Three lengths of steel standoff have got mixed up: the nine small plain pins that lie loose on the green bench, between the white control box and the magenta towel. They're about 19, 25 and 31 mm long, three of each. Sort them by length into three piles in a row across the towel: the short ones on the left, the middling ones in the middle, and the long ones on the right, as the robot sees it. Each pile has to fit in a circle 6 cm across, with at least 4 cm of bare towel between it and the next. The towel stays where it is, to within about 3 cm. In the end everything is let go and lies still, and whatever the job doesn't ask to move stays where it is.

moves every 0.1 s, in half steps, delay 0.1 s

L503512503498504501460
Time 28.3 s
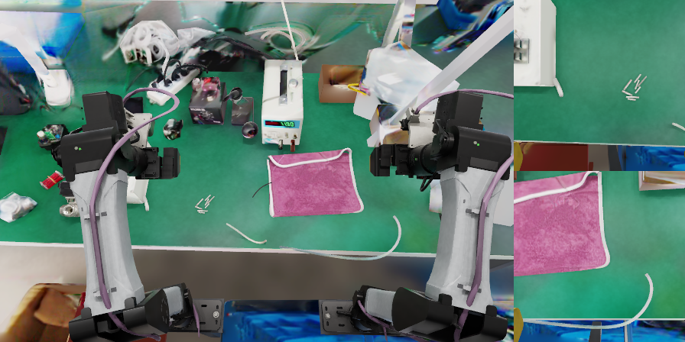C560 R579648338500589546600501498094 L441647339498589546600501502095

L505524507496506502460
L510548513493514505460
L513562521494520507460
L516570530495526509469
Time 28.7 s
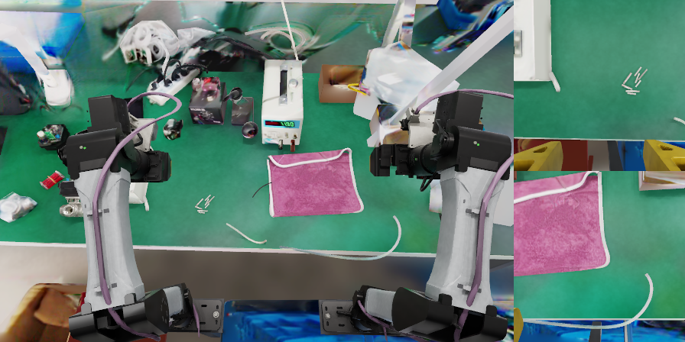C560 R579648338500589546600501498094 L442655338500592540600501498027

L518568534496528510488
L518566540496530512500
L517572543496532512500
L517576541494532511500
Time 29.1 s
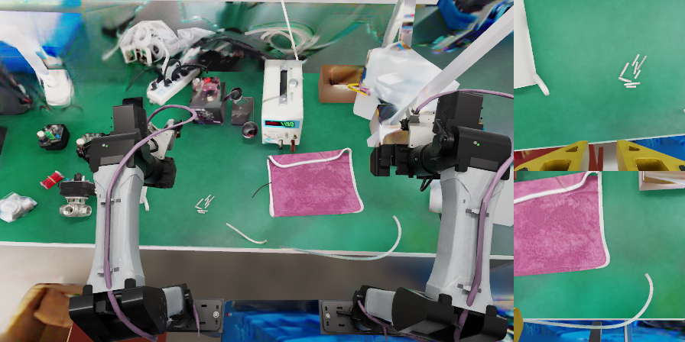C560 R579648338500589546600501498094 L445667341502594533599504484016

L517576541494532511500
L517574541496532510500
L518576538496532510500
L517578536494532511500
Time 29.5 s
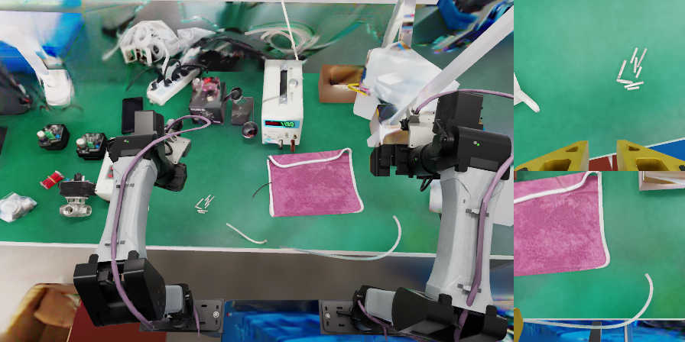C560 R579648338500589546600501498094 L448680345503597526595506469016

L516578534494532511500
L514580533494532511500
L513582532494532511500
L510554524497524508500
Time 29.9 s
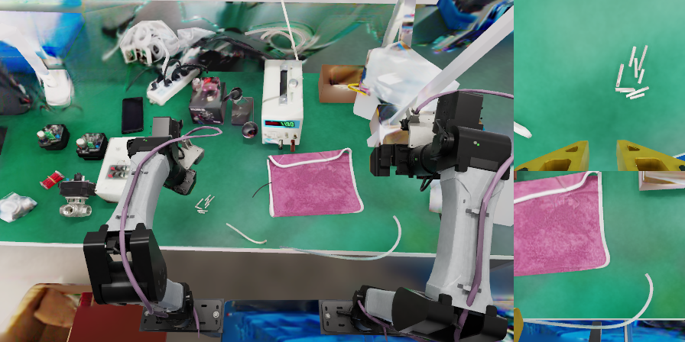C560 R579648338500589546600501498094 L450693349502598519589507455016

L509550522499522507500
L508546519498520505500
L506552515496518506500
L506542509495514504500
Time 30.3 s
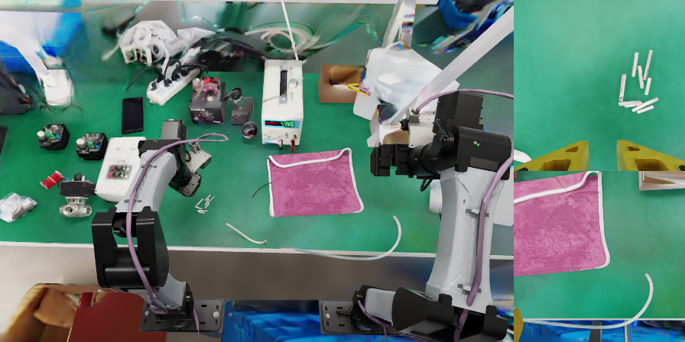C560 R579648338500589546600501498094 L451701351501599516584508447016

L505534507499510503500
L505528507501508502500
L505530507501508502500
L506530504498508501500
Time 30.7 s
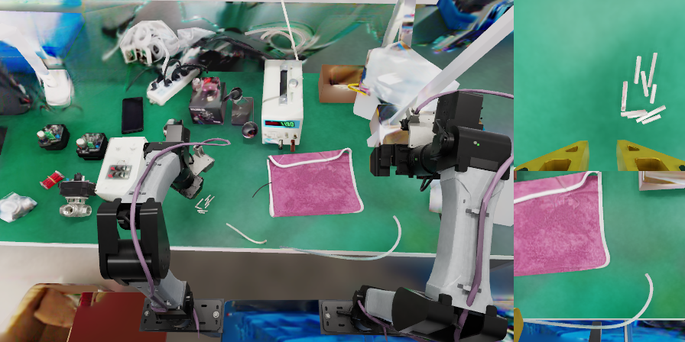C560 R579648338500589546600501498094 L452705352500599516583509444016

L506528504498506501500
L506526504498506501500
L505526502498506501500
L505526502496506502500
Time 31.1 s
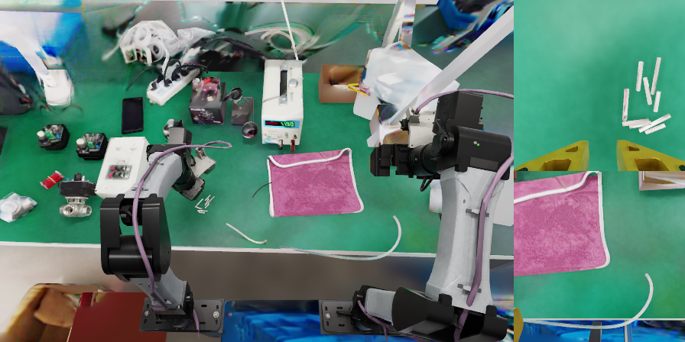C560 R579648338500589546600501498094 L452708353500599515582509443016

L504520500496506502500
L504514500
L504510498
L504508498
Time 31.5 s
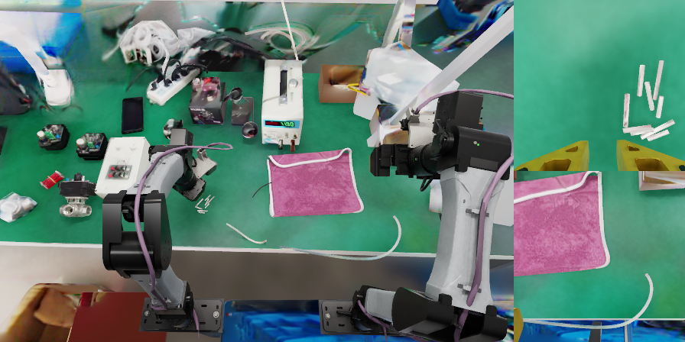C560 R579648338500589546600501498094 L452710353500599515581509442016

L504508498
L503508497
L503508497
L501506497
L501504497
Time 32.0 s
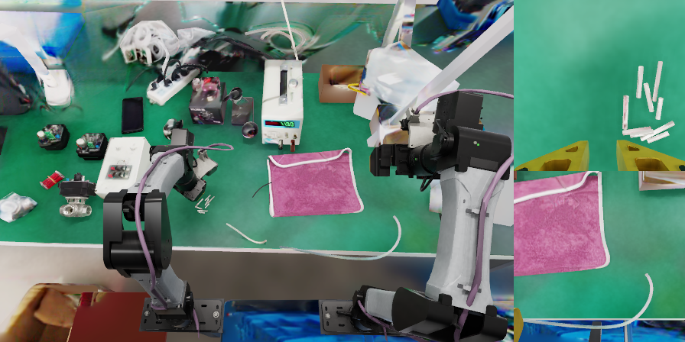C560 R579648338500589546600501498094 L452711353500599514580508441016

hold
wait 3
L507518497494500500500
L513534495487500501500
L515536494487500501500
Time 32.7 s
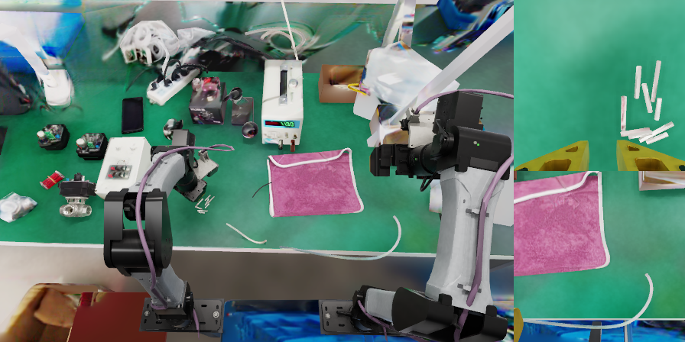C560 R579648338500589546600501498094 L453713352500599511579507439016

L510534494487498501500
L506522498492496501500
L501520497492494501500
L502518499492494501500
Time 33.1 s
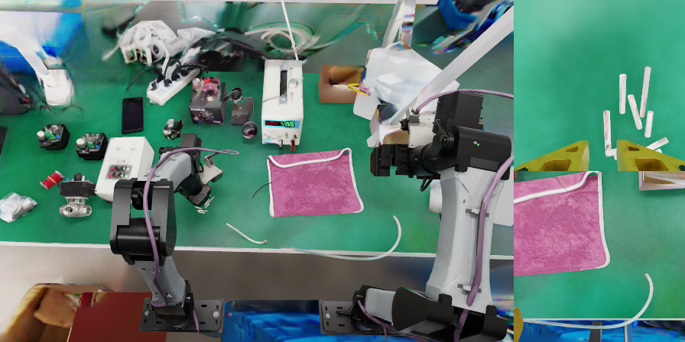C560 R579648338500589546600501498094 L455719350499600504578503438016

L502514499494494500500
L503512501494496500500
L501510502496496500500
L502506504
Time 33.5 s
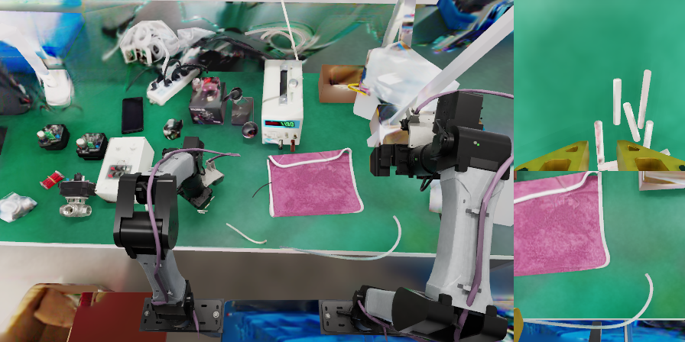C560 R579648338500589546600501498094 L455722349499600500578501438016

L500504504497496499500
L499506503496496500500
L499506503496496500500
L501506502
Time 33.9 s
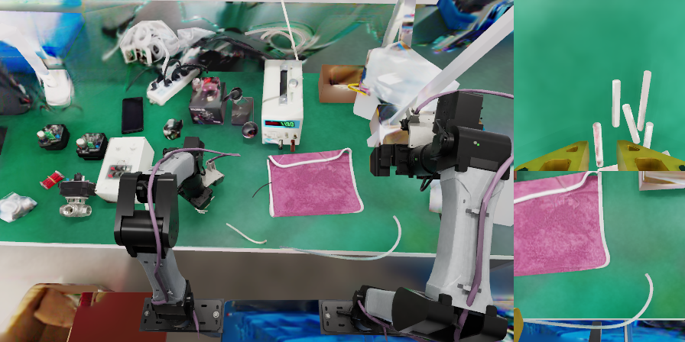C560 R579648338500589546600501498094 L455722349499600499578500438016

L501506502
L499506503
L499506503
L499506503
L501506502
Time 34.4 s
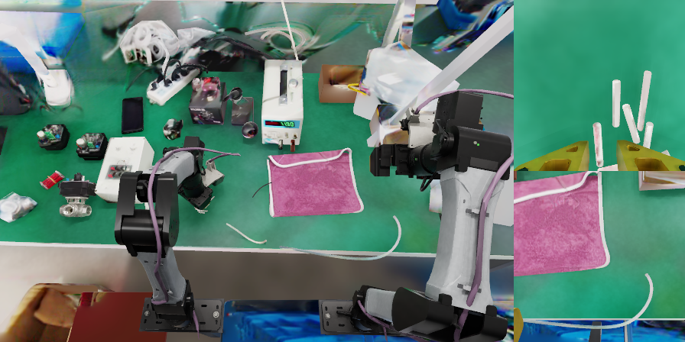C560 R579648338500589546600501498094 L455722349499600498579500438016

L501506502
L501506502
L499506503
L501506502
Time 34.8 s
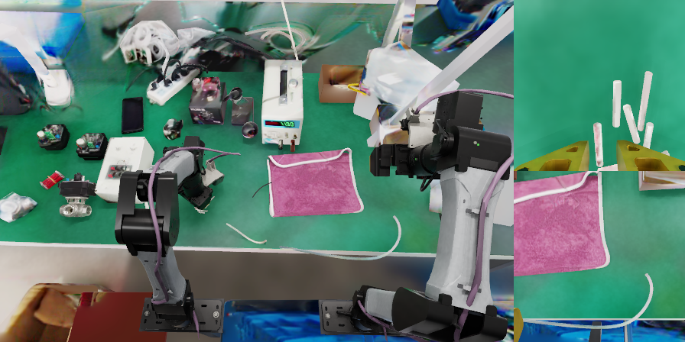C560 R579648338500589546600501498094 L455722349499600498579499439016

L501506502
L501506502
L501506502500498500484
L501506502500498500484
L503506497
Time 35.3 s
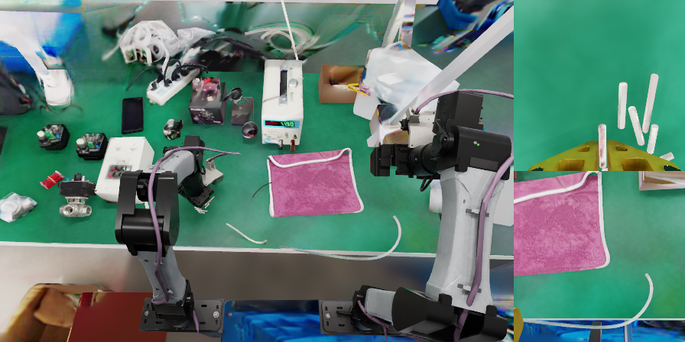C560 R579648338500589546600501498094 L455722350498600498579501439002

L501506497
L503506497
L503506497
L503496501504498498498
L502484506507500497498
L503466512514500497498
L502450516520500496498
L504432520526500496498
L505416522529500497498
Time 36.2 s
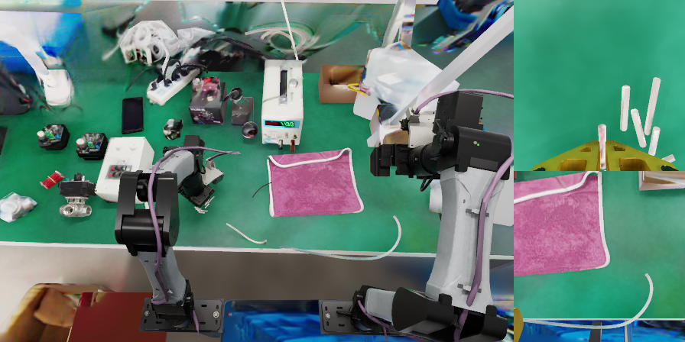C560 R579648338500589546600501498094 L455720351498600502579503439003

L504430516524500497498
L502450510516500498498
L502468504510500498498
L503474501507500497498
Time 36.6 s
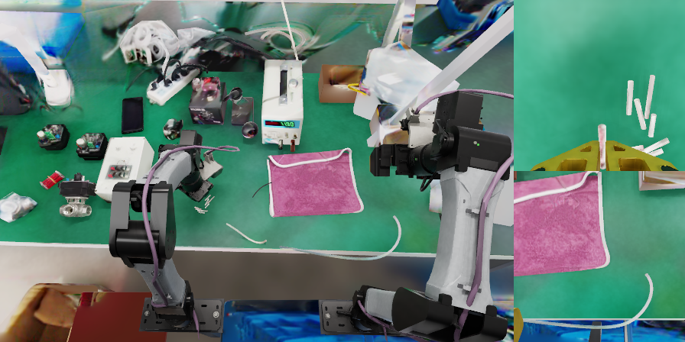C560 R579648338500589546600501498094 L455715353499600509579507440003

L503474501507500497498
L503474501507500497498
L503474501508500499498
L502480499
L500492496
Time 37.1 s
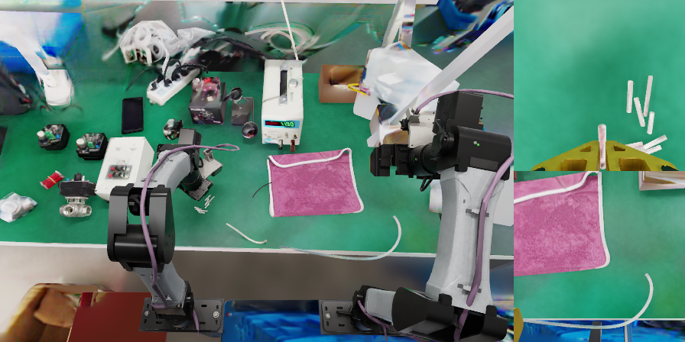C560 R579648338500589546600501498094 L455711354499599514580509440003

L500502496
L500506496
L499504498
hold
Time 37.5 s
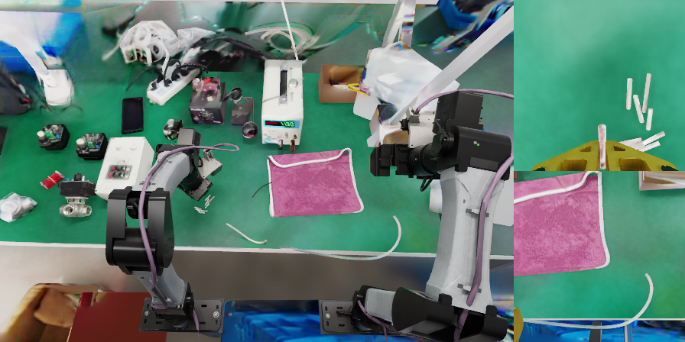C560 R579648338500589546600501498094 L455711354499599514580509440003

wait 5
L519502499
L537500500499502498498
L563498500500504496498
L577496503500504496498
L585494507502504495498
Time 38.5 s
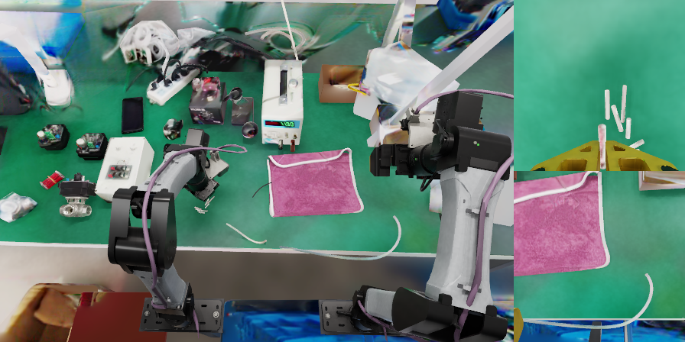C560 R579648338500589546600501498094 L463711353501599513578508437003

L589492511503504492498
L588490516505502491498
L589490518507502491498
L591490517507502491498
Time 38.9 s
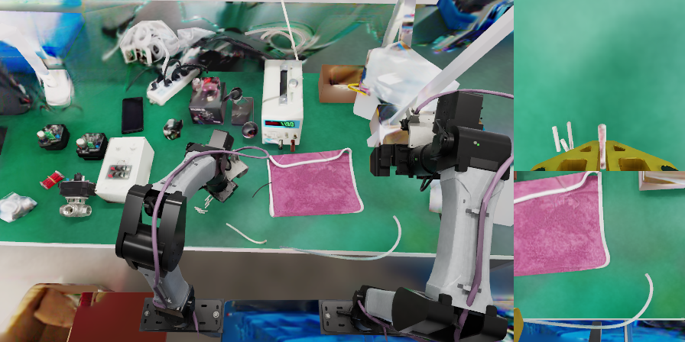C560 R579648338500589546600501498094 L477711352504599514575506434003

L594490518507502491498
L596488524509502490498
L596488524509502490498
L596490524511502489498
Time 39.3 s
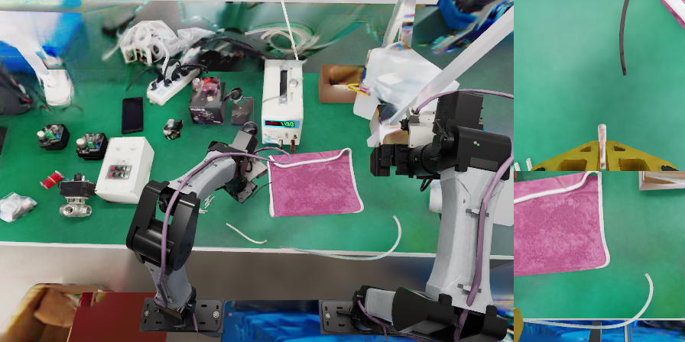C560 R579648338500589546600501498094 L492710352508599514572504431003

L596490524511502489498
L597492526511502489498
L599490527511504489498
L601492526511504489498
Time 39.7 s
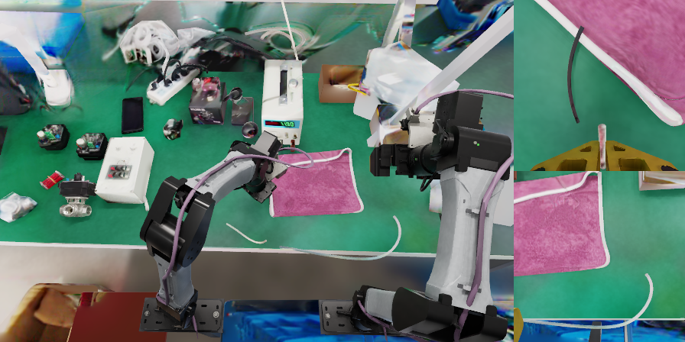C560 R579648338500589546600501498094 L506710352512598516570503428003

L600492524511504489498
L600494522508504488498
L600494522508504488498
L601496521508504488498
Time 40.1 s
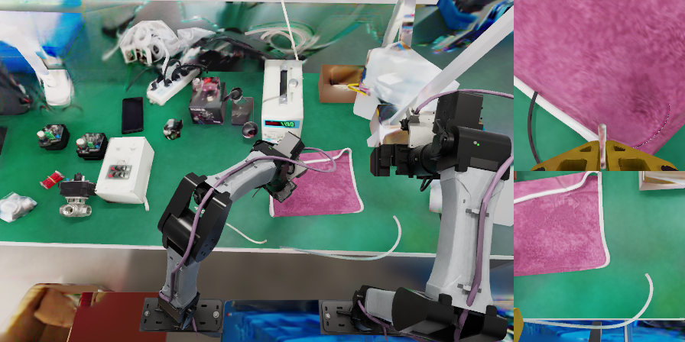C560 R579648338500589546600501498094 L521710353516597518567502426003

L601496520509504490498
L603498519509504490498
L601500520509504490498
L598502518509504490498
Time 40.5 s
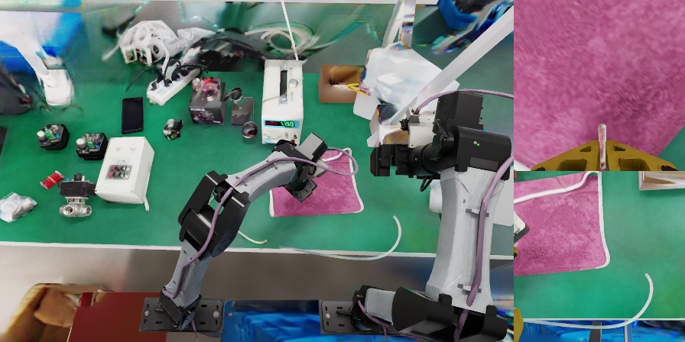C560 R579648338500589546600501498094 L536710354521596519564501423003

L597506517509504490498
L597508515509506490498
L597510515509506490498
L593514516508504493498
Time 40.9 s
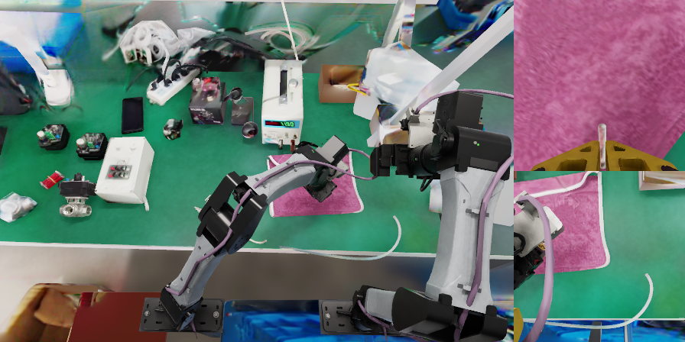C560 R579648338500589546600501498094 L551711355526594521561501420003

L582516516508504493498
L566518514507502495498
L548520511
L541518511
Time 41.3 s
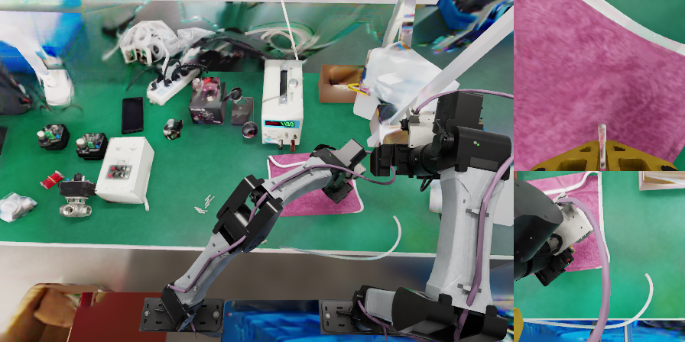C560 R579648338500589546600501498094 L562714355530593521558500419003

L535518512506500498498
L531516511
L526514511
L525514514
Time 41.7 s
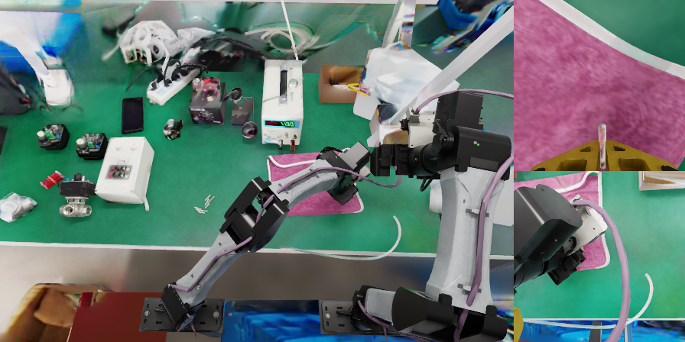C560 R579648338500589546600501498094 L565717355530593521558499419003

L522514511
L519518510
L520518511
L518514512
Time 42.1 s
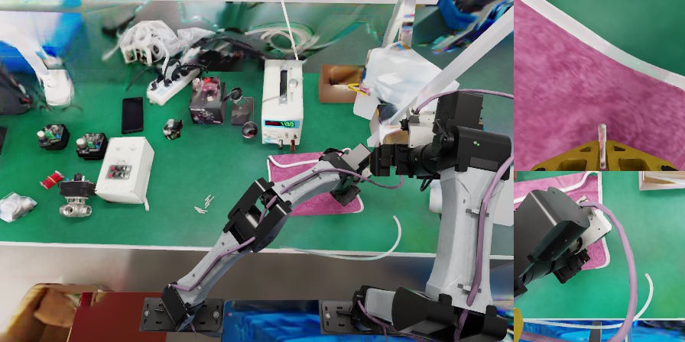C560 R579648338500589546600501498094 L567719355530593520558499419003

L517506515506500498498
L514502514507500497498
L514500514507500497498
L512502513506500498498
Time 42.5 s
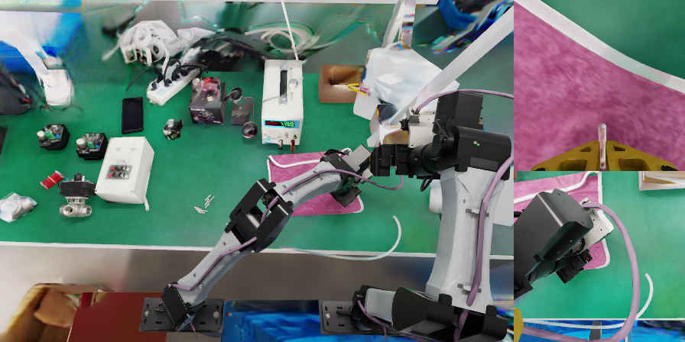C560 R579648338500589546600501498094 L567719355530593520558499419003

L512502513506500498498
L512502513506500498514
L510500509506500498508
L507500506504500498505
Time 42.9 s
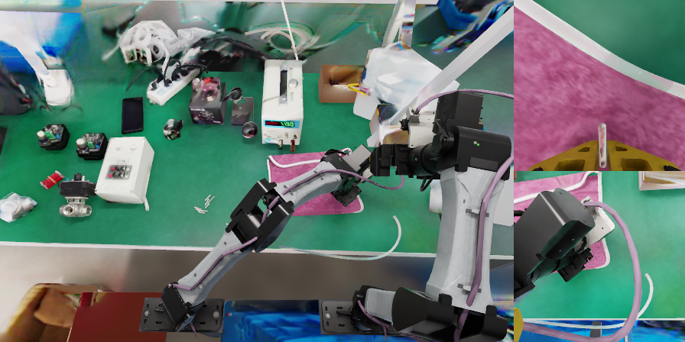C560 R579648338500589546600501498094 L568720356530593522558500419013

L506498504
L503498503
hold
hold
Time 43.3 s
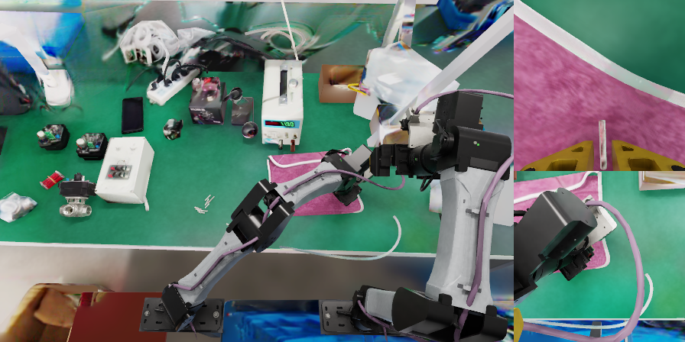C560 R579648338500589546600501498094 L569720357531592523558501419010

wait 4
L496488500
L494474500
L478454498
L462436498499498503500
L439428494497496503504
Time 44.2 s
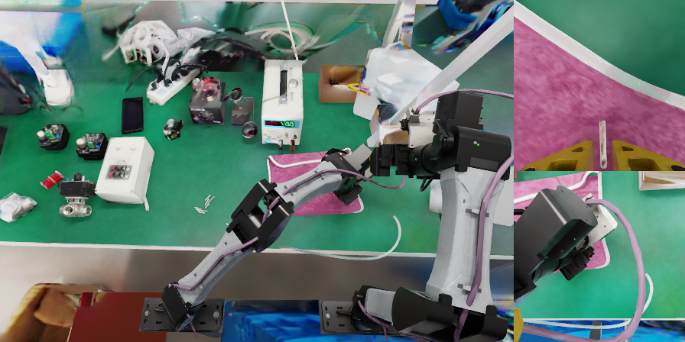C560 R579648338500589546600501498094 L569719356530593522558501419010

L421412496497496503500
L407410499499494503500
L402418503499494503500
L400440497498494505500
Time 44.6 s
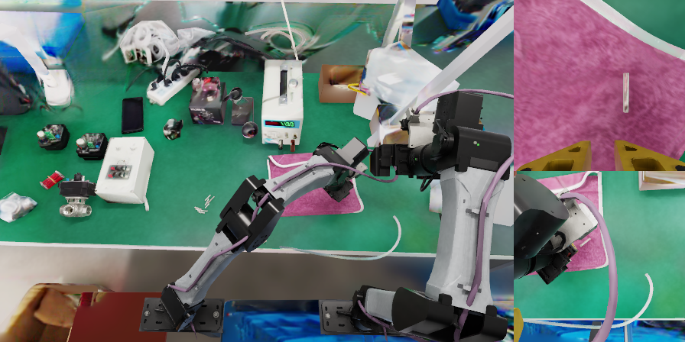C560 R579648338500589546600501498094 L557710357527594522561501421013

L400456493497494508500
L399466489497496508500
L399466489496496506500
L397466492498496505500
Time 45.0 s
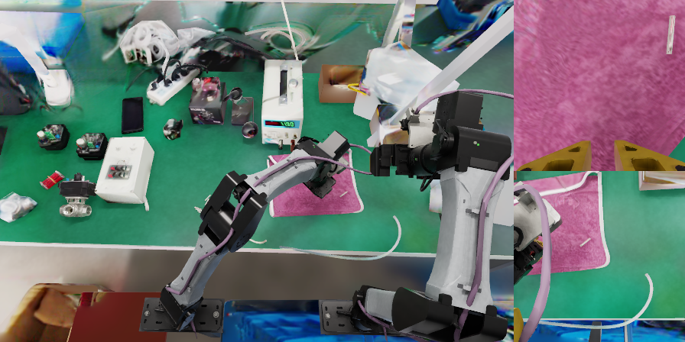C560 R579648338500589546600501498094 L542709356521596520564502423013

L401464495499496503500
L403468494500496504500
L405472493500496504500
L406478493500496504500
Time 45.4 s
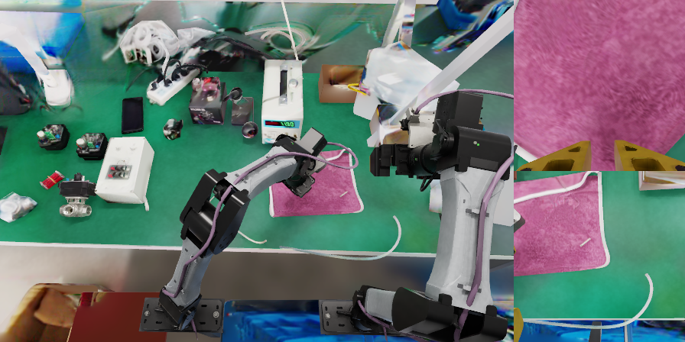C560 R579648338500589546600501498094 L526708356516597518568503427013

L404480492499496503500
L405482493499496503500
L405482495501496502500
L409482494502498504500
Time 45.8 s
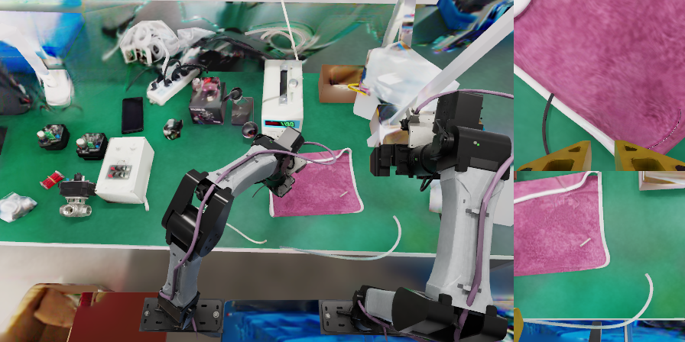C560 R579648338500589546600501498094 L513709356512598516571503429013

L407486490500498504500
L407488490500498504500
L406490491500498504500
L405490489500498504500
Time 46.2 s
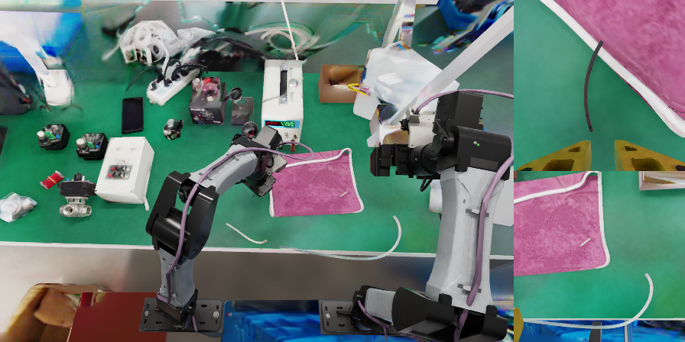C560 R579648338500589546600501498094 L498710356508599515573504432013

L407490488500498504500
L409490487500498504500
L409492487500498506500
L415492487
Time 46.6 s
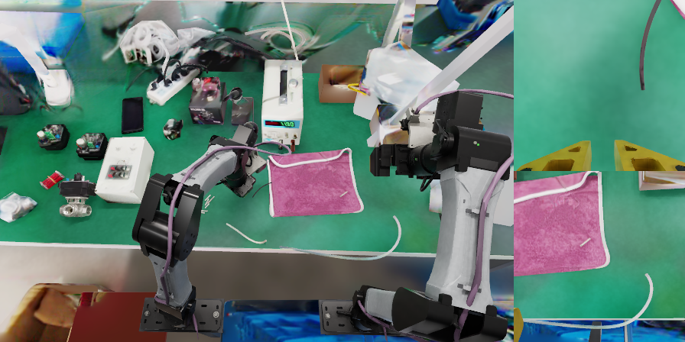C560 R579648338500589546600501498094 L484711356505599513576505435013

L423492486500500504500
L436490487
L460488486
L468488485
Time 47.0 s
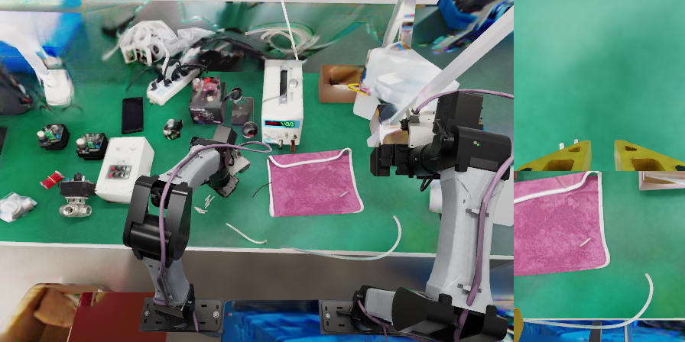C560 R579648338500589546600501498094 L473712356502599512577506436013

L470486484501504502500
L468486485
L468486485
L472488483
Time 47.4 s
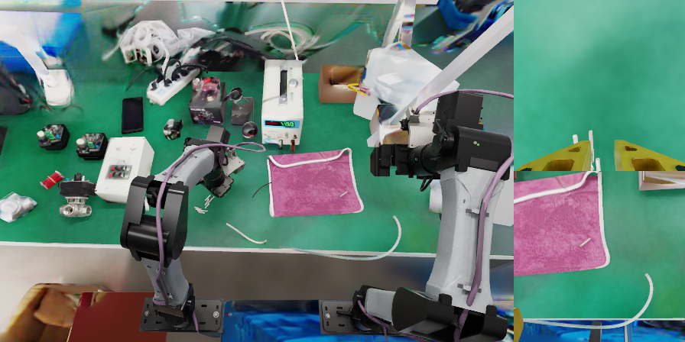C560 R579648338500589546600501498094 L470713356501599512576507436013

L474488483
L476486484
L476486484
L481484486
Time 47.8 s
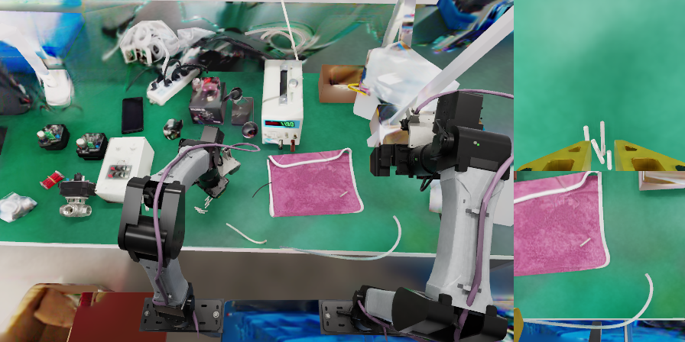C560 R579648338500589546600501498094 L467713356501599512576507435013

L487486484
L493486483
L495484483
L496484484
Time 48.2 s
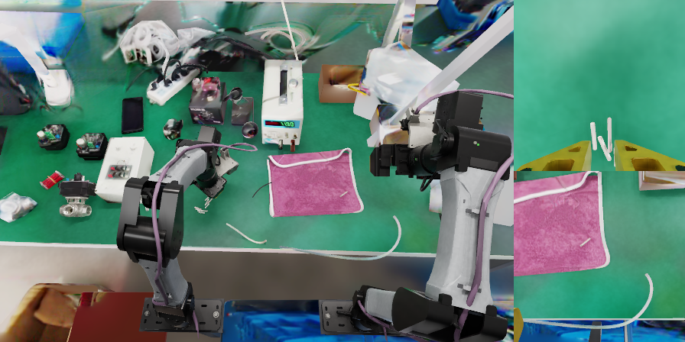C560 R579648338500589546600501498094 L466713356501599512576507435013

L496484484
L497486486
L497494488
L498500490
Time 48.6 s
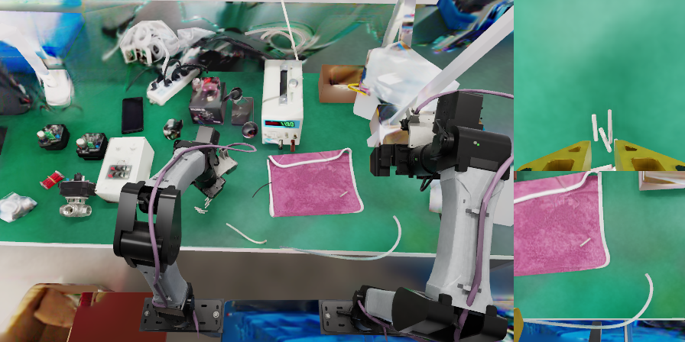C560 R579648338500589546600501498094 L465711355501599514576509435013

L501504491
L501504493
L501502497
hold
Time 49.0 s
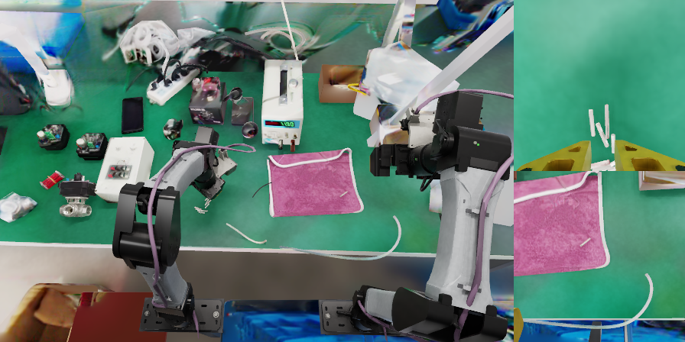C560 R579648338500589546600501498094 L465711354501599513576507435013

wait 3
L500522504494498502500
L500542506486498503500
L500560504480496504500
L501570502476496505500
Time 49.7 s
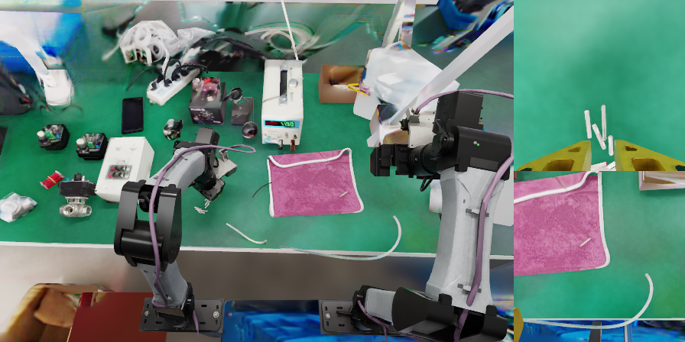C560 R579648338500589546600501498094 L465715354501600507576504435013

L499552498483496505500
L500534500488496503500
L500518504494498502500
L500514506
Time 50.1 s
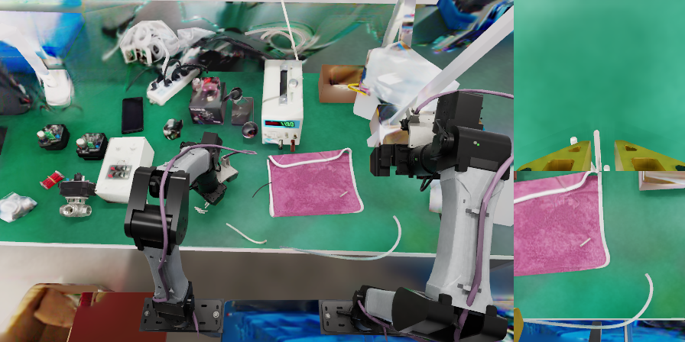C560 R579648338500589546600501498094 L465722353500600500576500434013

L500512506
L500510506
L500510506
L500510506
L500510506
L500508504
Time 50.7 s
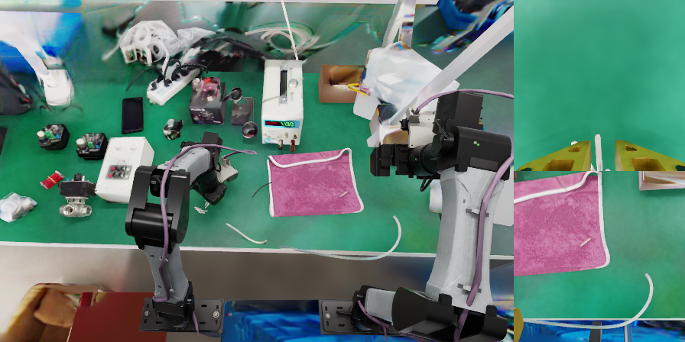C560 R579648338500589546600501498094 L465722353499600499576500434013

L501506502
L500506500
L500506500498498501486
L499506498501498502486
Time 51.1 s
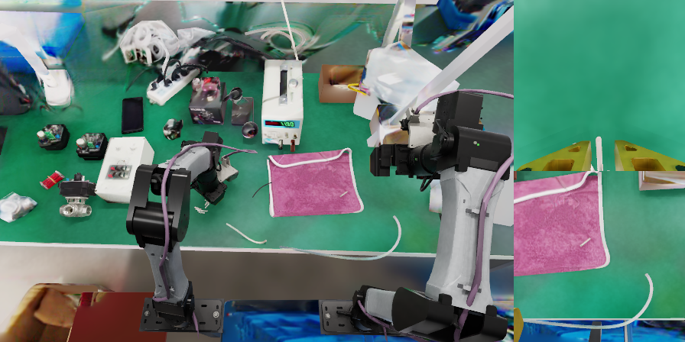C560 R579648338500589546600501498094 L465722354499600499576500435003

L500506496
L500506494
L498506494
L500506494
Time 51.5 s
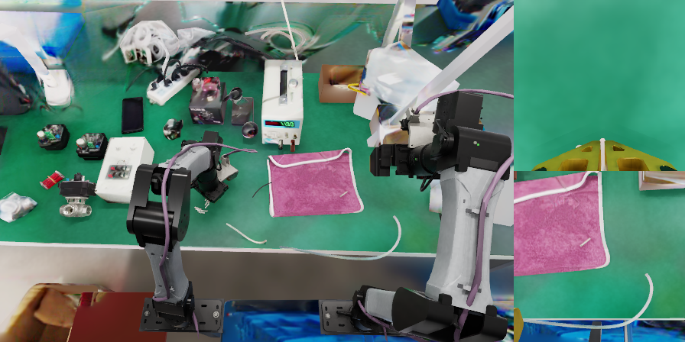C560 R579648338500589546600501498094 L465722354499600499577500436002

L499496498502500499499
L501486502506500500499
L500468506512500497499
L503450512518502497499
L502434516523502497499
L504418520528502495499
L502432516524502497499
L502450510516502498499
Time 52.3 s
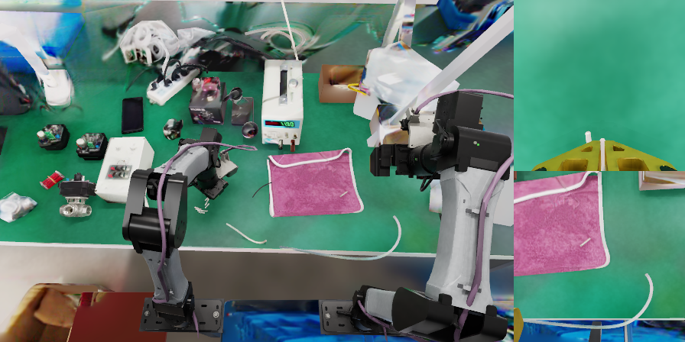C560 R579648338500589546600501498094 L466715356500600508577505436002

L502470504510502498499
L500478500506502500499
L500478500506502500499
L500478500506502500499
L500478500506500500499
